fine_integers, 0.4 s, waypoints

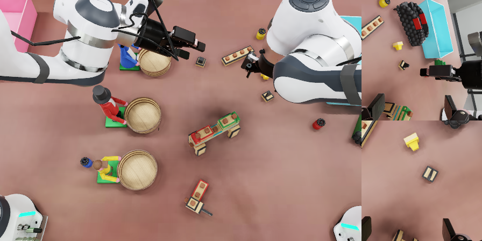R 408 -217 166, 5 -3 -100, -49 -87 0, 88. L 443 -12 266, 1 -86 -51, -28 -49 82, 77. Camera -4 -1 896, 36 3 -93, 3 -100 -2
40801,-21714,16639,30237,-7969,934,8760,44273,-1169,26572,20925,-2881,1767,7737

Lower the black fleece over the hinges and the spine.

52231,-32078,14384,31579,286,1517,8756,44260,-1144,26547,20943,-2885,1757,7696
